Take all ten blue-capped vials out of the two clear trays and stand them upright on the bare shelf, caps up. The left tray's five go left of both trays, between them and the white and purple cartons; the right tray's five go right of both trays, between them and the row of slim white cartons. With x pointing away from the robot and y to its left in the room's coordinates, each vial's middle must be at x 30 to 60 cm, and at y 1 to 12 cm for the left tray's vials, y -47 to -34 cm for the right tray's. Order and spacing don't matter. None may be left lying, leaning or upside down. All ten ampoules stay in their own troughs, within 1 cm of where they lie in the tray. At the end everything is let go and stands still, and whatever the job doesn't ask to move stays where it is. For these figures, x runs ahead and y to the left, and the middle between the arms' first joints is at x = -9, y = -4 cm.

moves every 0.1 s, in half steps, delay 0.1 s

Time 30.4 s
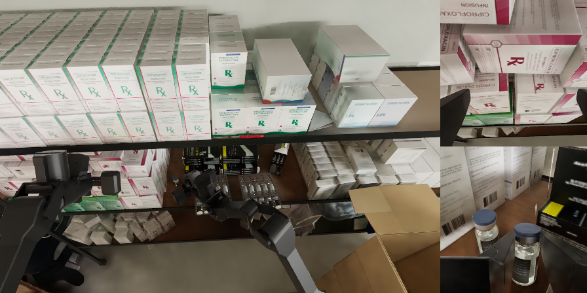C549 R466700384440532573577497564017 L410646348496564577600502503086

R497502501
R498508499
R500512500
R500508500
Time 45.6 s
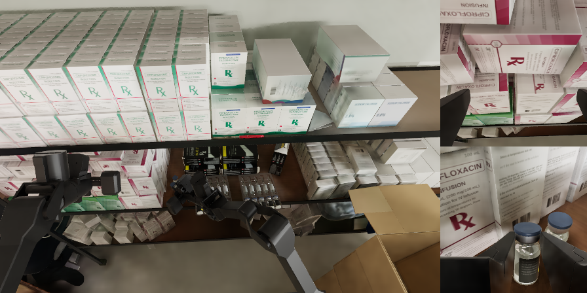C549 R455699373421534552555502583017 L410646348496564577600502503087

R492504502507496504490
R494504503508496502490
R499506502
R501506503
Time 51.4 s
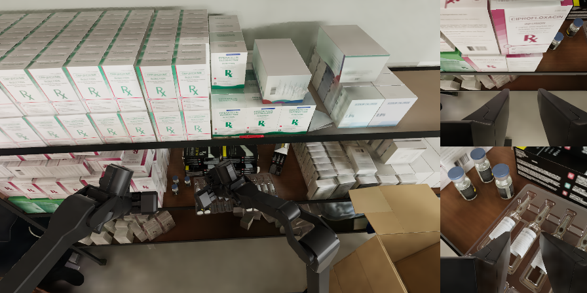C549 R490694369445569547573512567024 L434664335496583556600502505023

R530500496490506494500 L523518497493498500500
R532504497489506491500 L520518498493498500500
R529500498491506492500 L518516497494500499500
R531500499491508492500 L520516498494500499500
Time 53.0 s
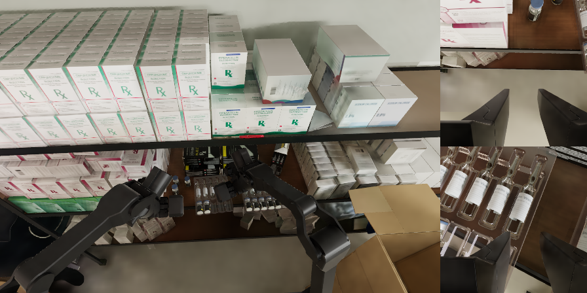C549 R514695367469590531586513549024 L451677334495592540600502507023

R530502496488506493500 L520518505493498500500
R531502499488506493500 L519516506493500500500
R531502499488508493500 L521516507494500499500
R530504496489508491500 L521516507494500499500
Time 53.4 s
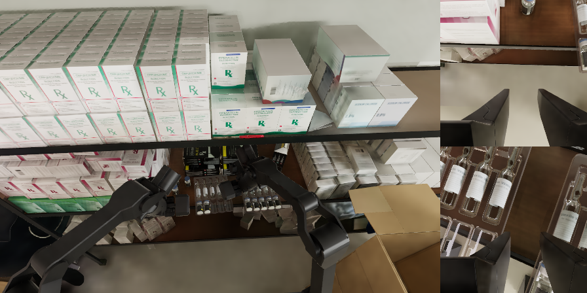C549 R520695367475594524589513543024 L454681335495593536600502508023

R530504496489506491500 L521516507494500499500
R532502497489506491500 L521516507494500499500
R531500499489506491500 L520516509494498499500
R530502496489508491500 L519514511494498499500
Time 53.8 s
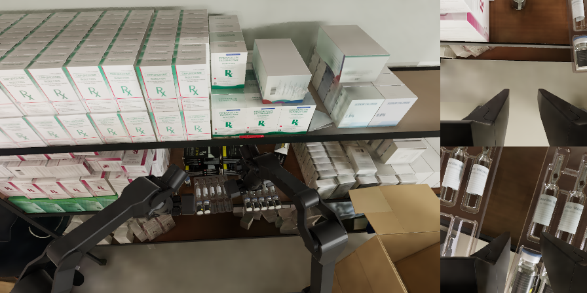C549 R526695366481597518592511538024 L458684337495595532600502508023

R530504496488508493500 L519516511492498498500
R530504496488508493500 L520518509491498500500
R533504498487508490500 L520518509491500500500
R532502497487506490500 L521514512493500500500
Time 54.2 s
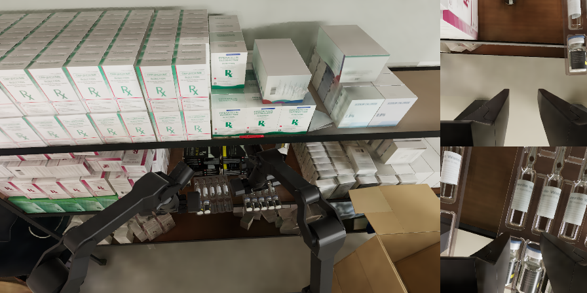C549 R532696366487599511594509533024 L462687339495596527600502509023

R529502498489506491500 L520516514494500499500
R529502498488506493500 L520516514492498498500
R530504496488508493500 L518518513489498499500
R532502497489508491500 L520514514491498500500
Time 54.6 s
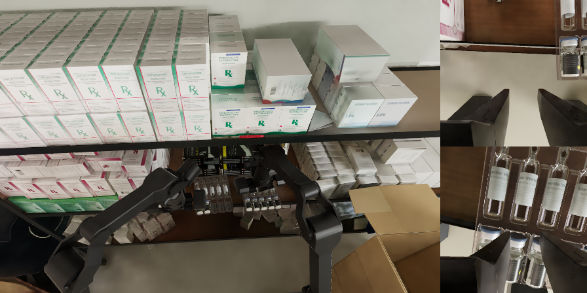C549 R537696365492600504596506529024 L466690341496597522600502509023

R532502497489506491500 L520516514491498500500
R529502498489506491500 L519516515491498500500
R527504497488506493500 L519514515491500500500
R525504496488506493500 L515512513492500498500
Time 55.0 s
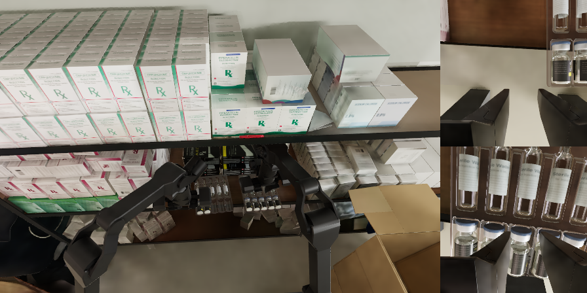C549 R543697365498600496597503524024 L470693344496599516599503510023

R523502497491506492500 L515512511494498499500
R520502498492506493500 L515512511494498499500
R519502499494504494500 L512510511494500499500
R513502498495504497500 L508508507
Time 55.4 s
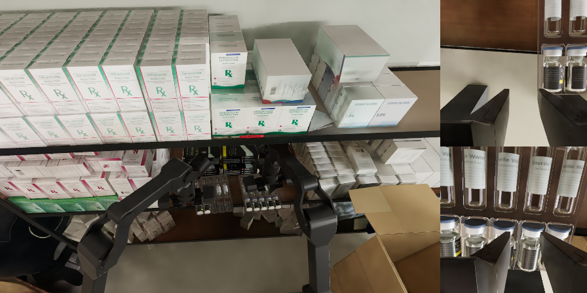C549 R547697364502599489598500520024 L473695346496599511599502511023

R513502498495504497500 L508508507496500500500
R513504498495502497500 L508508507
R513504498493502496500 L509506508496498500500
R512504500495502497500 L509506505
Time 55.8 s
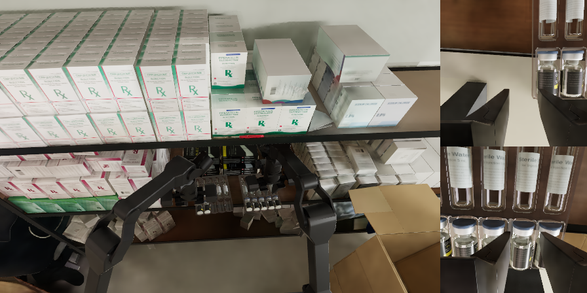C549 R550698364504599486598498518024 L475697348497600509599502511023

R510502499498504496500 L507506504496500500500
R508502498497502498500 L506506506
R508502498495502497500 L506506506496500500500
R509502500 L506506506
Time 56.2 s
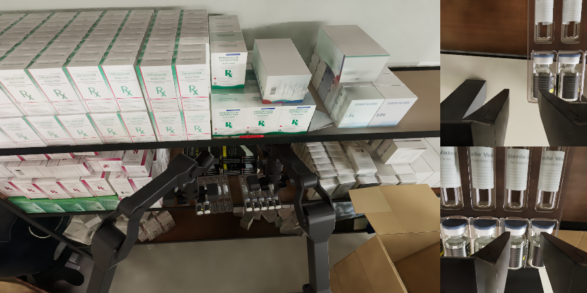C549 R551698364505599484599497516024 L476698348496600506599503511023

R508504498495502497500 L506504506
R511504497495502497500 L507506504497498501500
R510502499495502497500 L506506506496498500500
R510502499 L505504503
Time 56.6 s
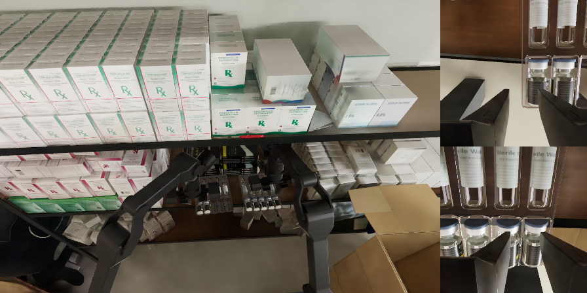C549 R553698364507598481599496515024 L477699349496600505599503512023

R510504499497502498500 L506506506497500498500
R508504498498502496500 L505506507
R506502497 L504502505
R503500499
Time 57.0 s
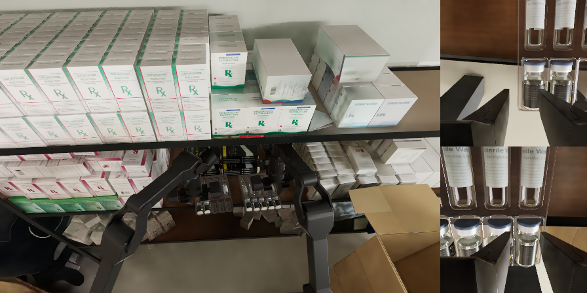C549 R555699364509597479599494514024 L478700350497600502599502512023

hold
hold
hold
hold
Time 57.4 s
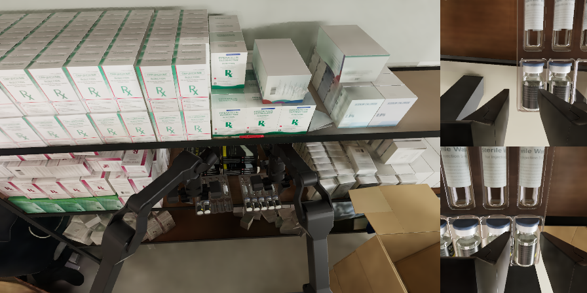C549 R555699364509597479599494514024 L478700350497600502599502512023

R501502498498502499500 L502504501
L504504505
R501502498 L506506506
R503502499 L503506506
L503506506
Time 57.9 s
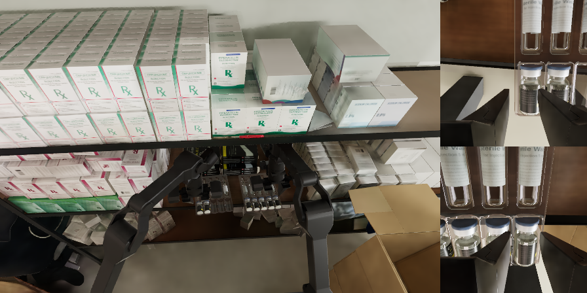C549 R555699363509597478599494514024 L479701351497600502599502512023

R503502499 L504504505
R504502500 L505504507
R505502499 L503506506
R503502499 L503506506
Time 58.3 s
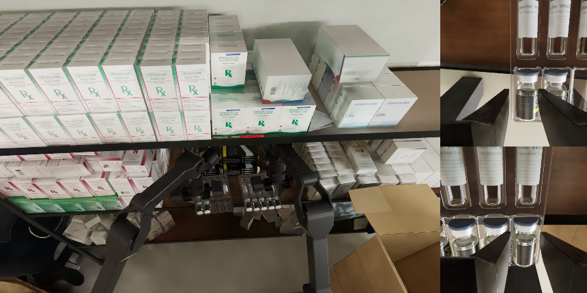C549 R556700363509597478599494513024 L480702353497600502599502512023

R503502499 L504506505
R503502499 L504506505
R504502500498500499500 L505504507
L501504505
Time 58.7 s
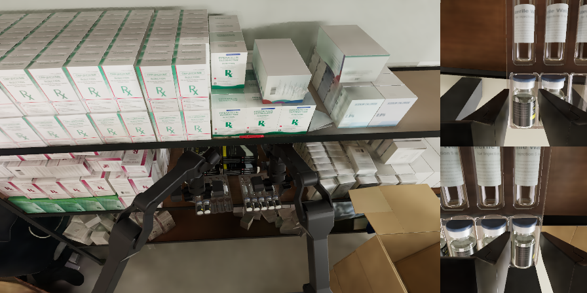C549 R556700363509597478599494513024 L480703354497600502599502512023

R502504501 L499504502497500501500
R501506498497500501500 L498506499496500500500
R501508498 L501508498494500499500
R501504498 L501508498
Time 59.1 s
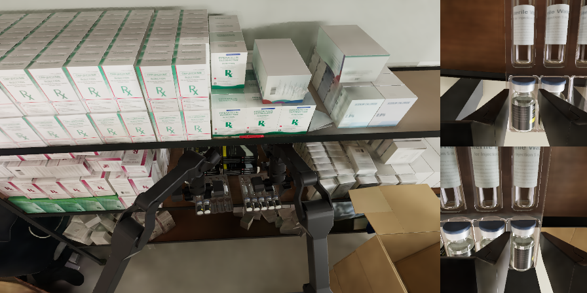C549 R556701363509597477599494514024 L480704354497600500599503512023

R503506499498502499500 L500506500
R501508498496500500500 L498508499497500501500
R501506498 L500508500
L500506500498500499500
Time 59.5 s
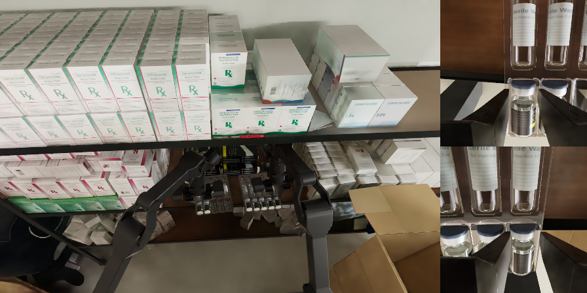C549 R557702363509596475599494514024 L480706353497600498599503512023

L499506497496500500500
L500506500
L500504500
L502504501
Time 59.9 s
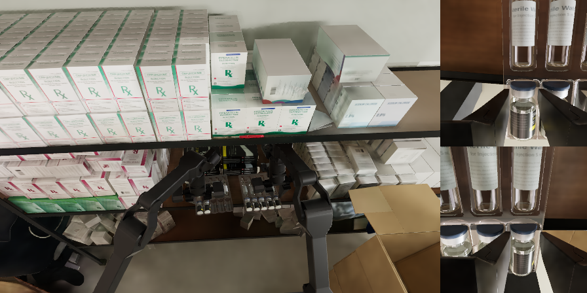C549 R557702363509596475599494514024 L480707353497600497599503512023

L501504498
L501504498
L500504500
L500504500
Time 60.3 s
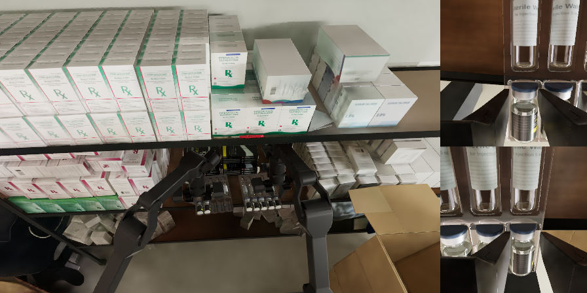C549 R557702363509596475599494514024 L480707353497600496599503512023

L500506500
L500500500
L500500500
hold
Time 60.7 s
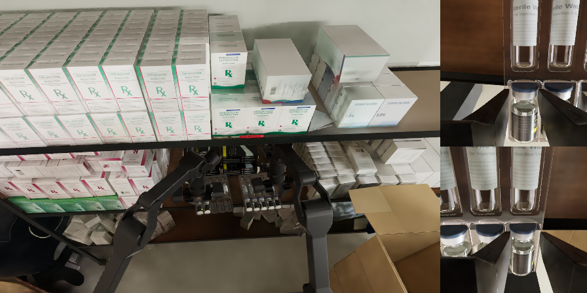C549 R557702363509596475599494514024 L480707353497600497599503512023

hold
hold
R500504500
R500508500
R499506502
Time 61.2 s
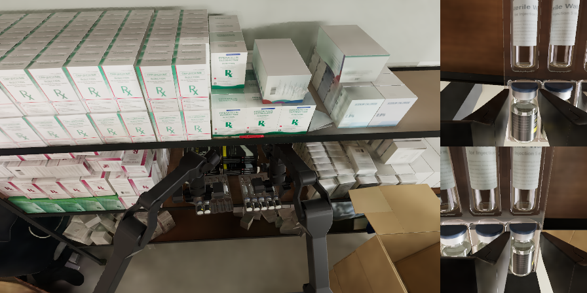C549 R557703363509596475599494514024 L480707353497600497599503512023

R500502500498500499486 L498502499500500500487
R500502500500500500486 L500502500500500500487
R500502500500500500491 L501502498500500500492
R500502500500500500493 L501500498500500500494
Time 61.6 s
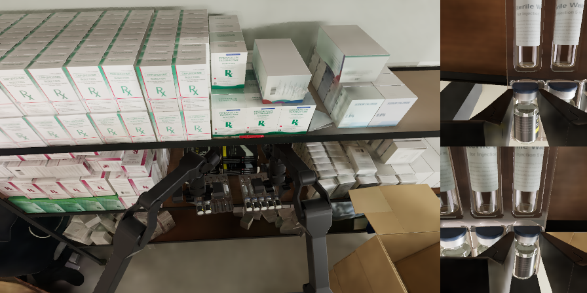C549 R557703363509596475599494514017 L480707353497600497599503512016

R499500502500500500493 L500500500500500500494
R500500500500500500493 L500500500500500500494
L500498500500500500504
hold
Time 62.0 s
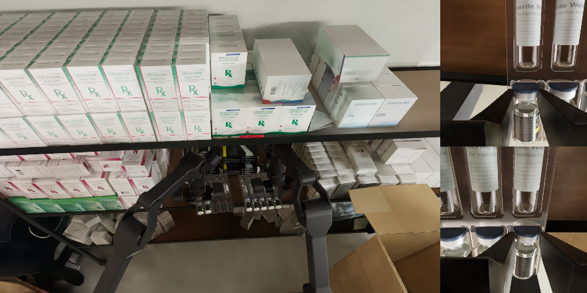C549 R557703363509596475599494514017 L480707353497600497599503512016

hold
hold
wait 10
R500490500503500499490 L501490503504500500500
R499478502504500500490 L499478502506500501500
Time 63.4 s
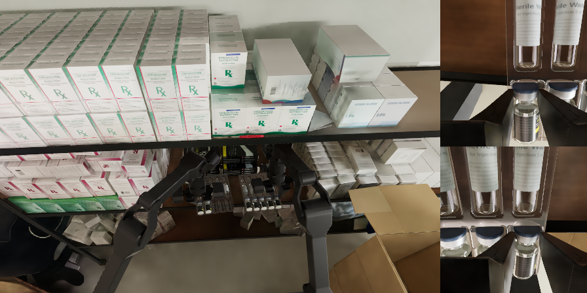C549 R557703363509596475599494514016 L480707353497600497599503512016

R500470504513500501490 L501470503513500501500
R499466506521500503490 L500464504520500502500
R503474502530502501490 L497474505522502501500
R506480501533506498490 L494484503522504499500
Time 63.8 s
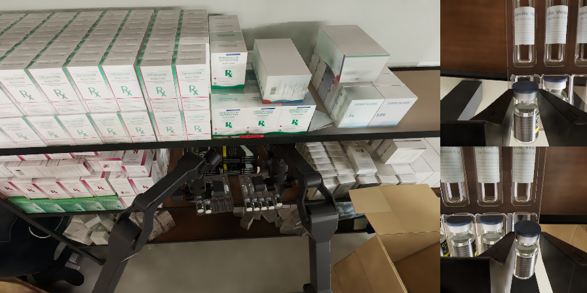C549 R557697363508599487599494513016 L480702354496600508599503511016

R508484502536508498490 L490488506523504500500
R511482504538508499490 L490486506526504499500
R512480507538508499490 L487482506532506497500
R515480511539510497490 L484486507536508498500
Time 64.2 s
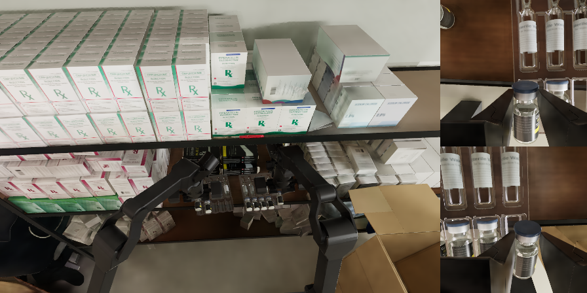C549 R559693363510599512599489506016 L478700355498597525600500508016

R515482513536508498490 L484488507538510499500
R516486516532508500490 L484486507538508499500
R515490518528506500490 L485490505538508499500
R514494520526506499490 L485492505540508498500
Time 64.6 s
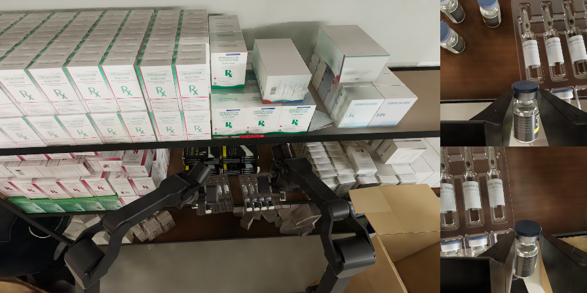C549 R561691365512594531599488499016 L475698357501589546600498502016

R514496520526506499490 L485494505540510498500
R513498521526506499490 L484494507540510498500
R513500521526506499490 L484496507540508498500
R511502525526506499490 L483498506540508498500
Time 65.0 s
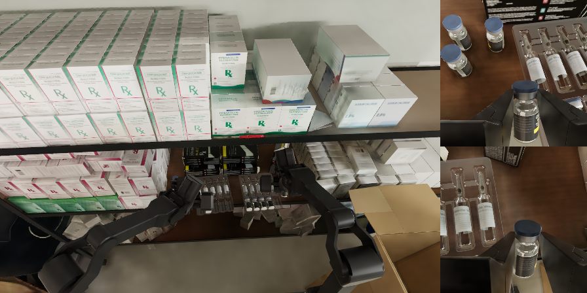C549 R564691369515586549599487493016 L472698360507570571600497493016

R513504526526506499490 L485498505540508498500
R515504527528506500490 L485500505540510498500
R513506526528506500490 L487498506539508497500
R510504527527506497490 L486500504538508499500
